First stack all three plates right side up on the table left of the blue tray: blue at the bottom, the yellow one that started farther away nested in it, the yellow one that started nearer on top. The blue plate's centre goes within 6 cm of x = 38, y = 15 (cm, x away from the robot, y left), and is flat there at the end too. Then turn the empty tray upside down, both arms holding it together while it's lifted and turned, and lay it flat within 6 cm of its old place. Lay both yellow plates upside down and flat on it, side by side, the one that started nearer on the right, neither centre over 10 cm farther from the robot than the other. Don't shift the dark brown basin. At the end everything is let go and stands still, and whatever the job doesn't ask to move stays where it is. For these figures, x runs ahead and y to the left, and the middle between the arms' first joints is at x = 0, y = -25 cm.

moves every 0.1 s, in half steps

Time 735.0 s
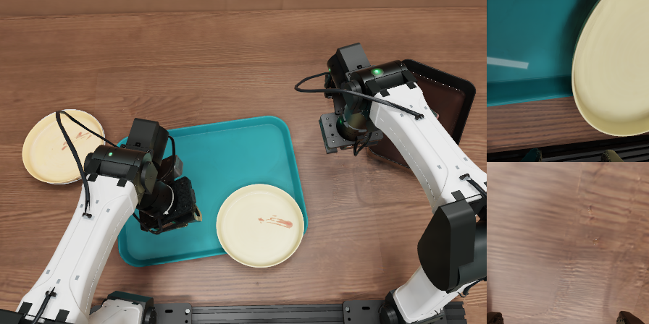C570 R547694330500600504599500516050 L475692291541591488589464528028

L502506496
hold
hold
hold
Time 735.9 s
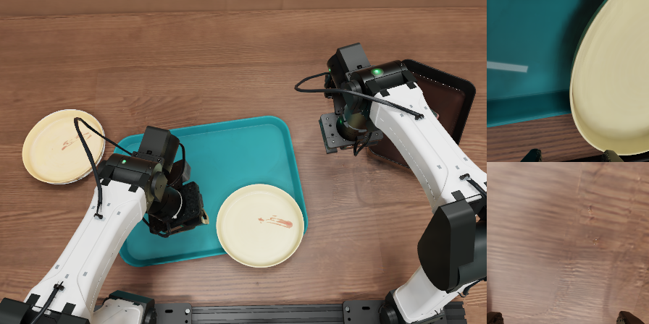C570 R547694330500600504599500516050 L478700291541591490589462526028

L529550486506496498500
L523544487502494500500
L520538493502494500500
L516536493
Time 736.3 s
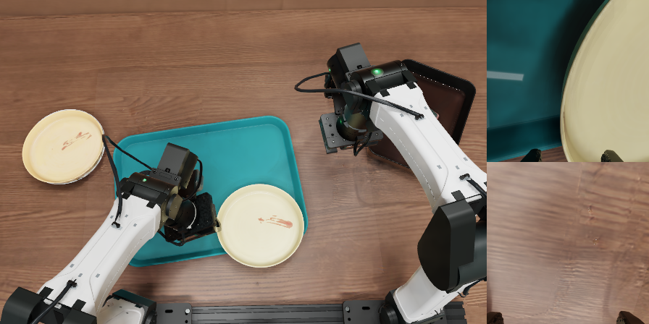C570 R547694330500600504599500516050 L483708289543590493588460525028

L512532493
L508528494
L504520498
L502518498
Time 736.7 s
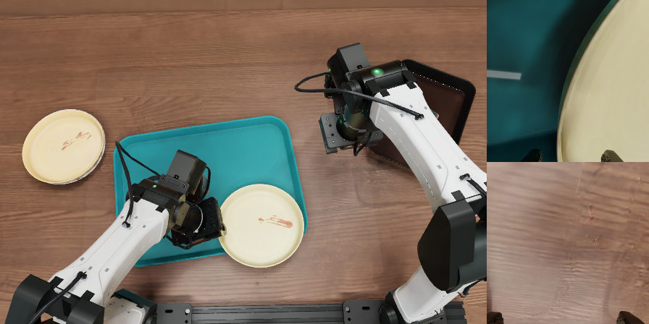C570 R547694330500600504599500516050 L486713288543590493588460526028

L502516500
L502516500
L502518500
L500518500
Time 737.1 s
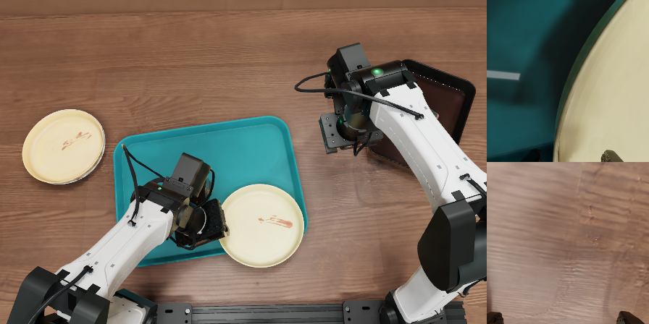C570 R547694330500600504599500516050 L487715288543590493588460526028

L498514500
L496508502
L496504504
L494502504
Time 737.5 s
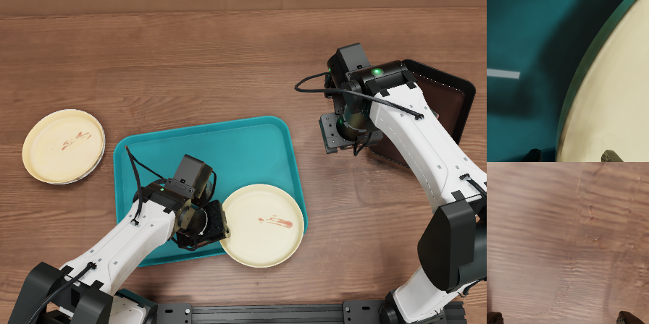C570 R547694330500600504599500516050 L487716287543590492588460527028

L494502504
L494502504
L494502504
L496502504
hold
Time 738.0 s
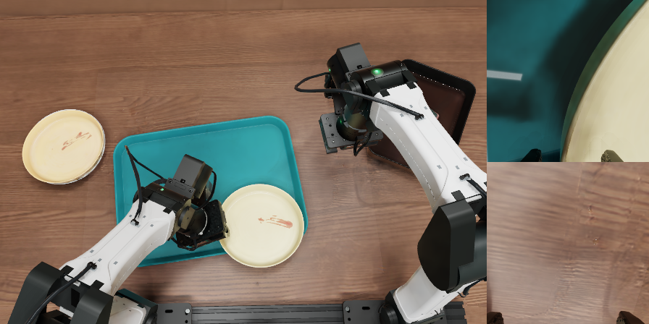C570 R547694330500600504599500516050 L487717288542590493588461527028

hold
hold
hold
L500498500502500500472
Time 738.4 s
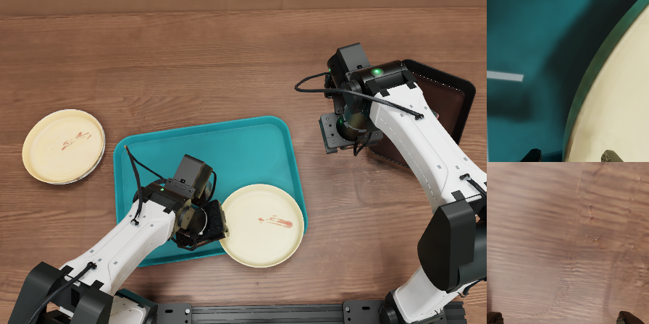C570 R547694330500600504599500516050 L487717288542591493588461527018

L500498500502500500472
L500498500502500500493
hold
L504496500
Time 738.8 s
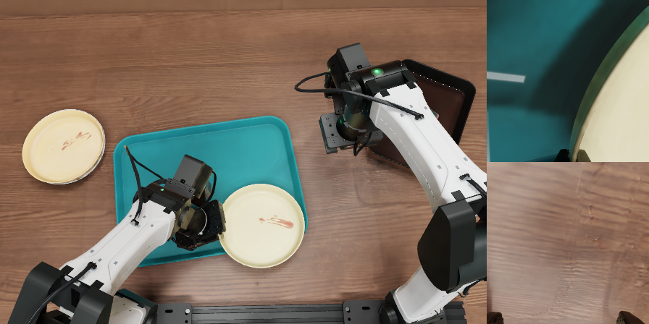C570 R547694330500600504599500516050 L486717288541591493589462527003

L504496500
L504468508504500496498
L503440518508498494498
L495410526510498495498
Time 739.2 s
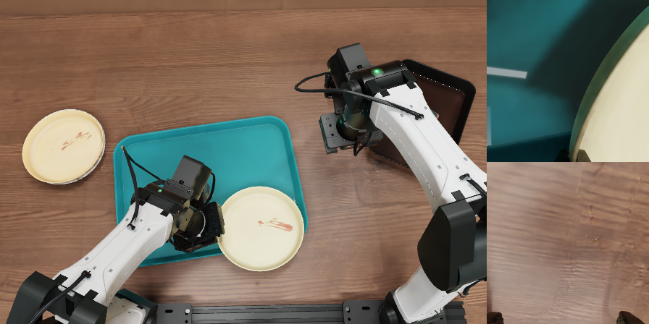C570 R547694330500600504599500516050 L485713286540591492589463527003

L490390537512496493498
L465410546512494495498
L445438551512494495498
L439460545510496497498
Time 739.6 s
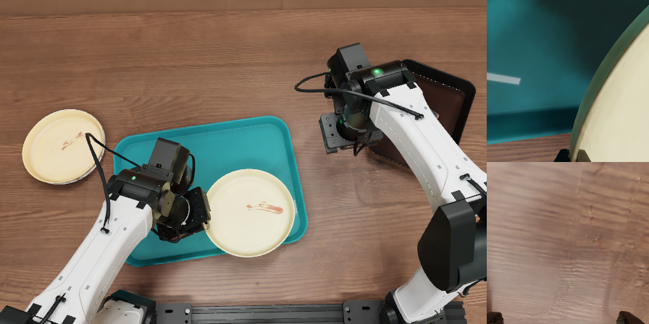C570 R547694330500600504599500516050 L478702291540591497587463532003

L436466542510498497498
L431470544510498497498
L427474546508498496498
L426478542508500496498
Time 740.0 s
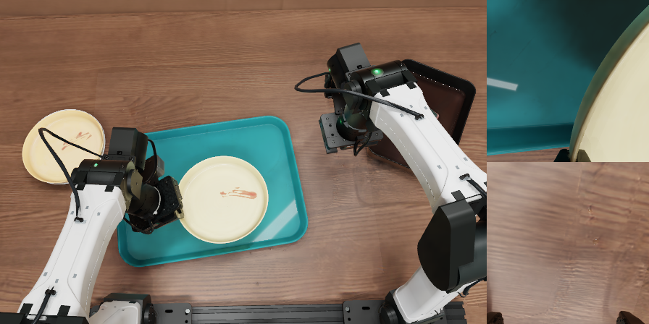C570 R547694330500600504599500516050 L466700296540592500585463538003

L424478542508500496498
L424478540508502498498
L422480542508500498498
L418482539506500500498
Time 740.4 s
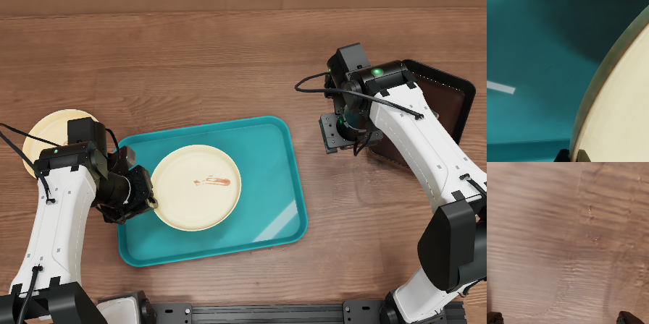C570 R547694330500600504599500516050 L453698301540592502583463542003

L416484537506500502498
L414484537506500502498
L412486537506498504498
L412488535506498504498
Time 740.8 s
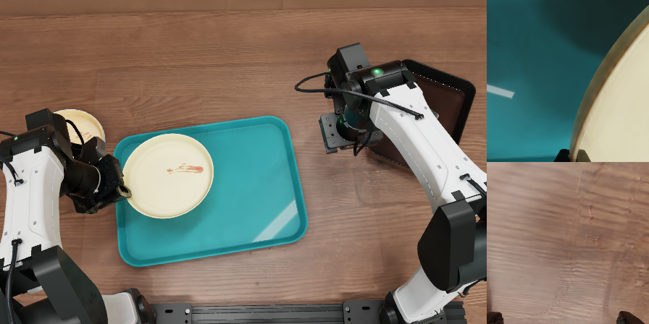C570 R547694330500600504599500516050 L440697305539592504581464546003

L410490533504498504498
L408492533504498504498
L408494533504498504498
L408496531502496504498
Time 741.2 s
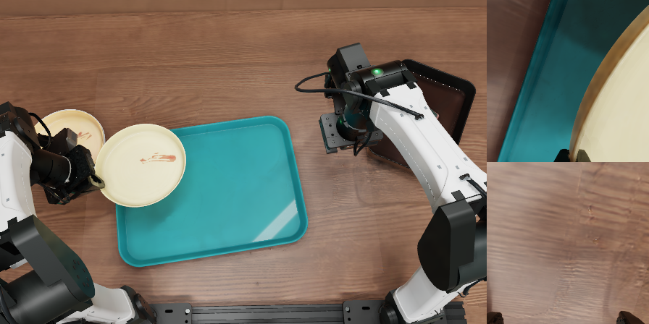C570 R547694330500600504599500516050 L426697310537593506580465549003

L406496529502496504498
L406498529502496504498
L406496529502496504498
L406496531502496502498
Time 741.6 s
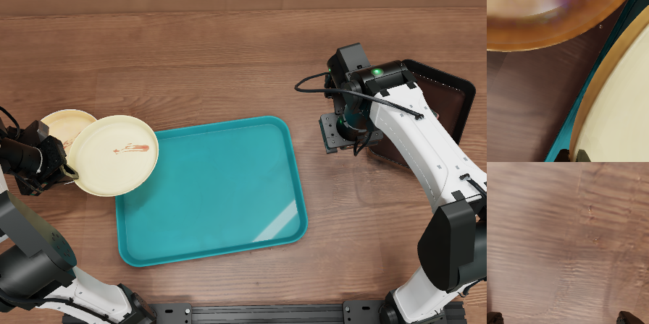C570 R547694330500600504599500516050 L412697315535593507578466552003

L406496531504496502498
L406498531504494502498
L406498529504494504498
L406498529502494504498
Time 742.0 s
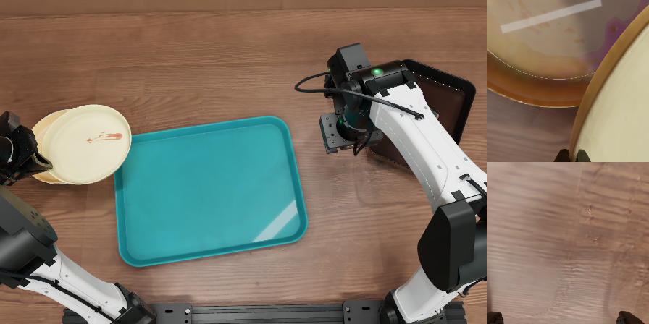C570 R547694330500600504599500516050 L398697320534594509576467556003

L406500527502494502498
L410504525502494502498
L419506521502494502498
L439504515
